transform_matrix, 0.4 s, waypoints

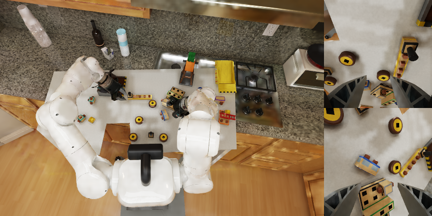R 391 -131 156, 31 42 -85, 51 68 52, 58. L 481 141 146, -2 -50 -87, 100 1 -3, 36. Camera -117 -39 1085, 48 -3 -88, -3 -100 2
right matrix: -0.801 0.515 0.305 0.391 0.598 0.679 0.425 -0.131 0.011 0.523 -0.852 0.156; gripper: 0.058
left matrix: -0.024 0.999 -0.023 0.481 0.866 0.009 -0.499 0.141 -0.499 -0.032 -0.866 0.146; gripper: 0.036

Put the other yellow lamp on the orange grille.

right matrix: -0.571 0.770 0.284 0.367 0.744 0.339 0.575 -0.042 0.346 0.540 -0.767 0.152; gripper: 0.056
left matrix: -0.023 0.999 -0.023 0.481 0.866 0.009 -0.501 0.141 -0.500 -0.031 -0.865 0.146; gripper: 0.037
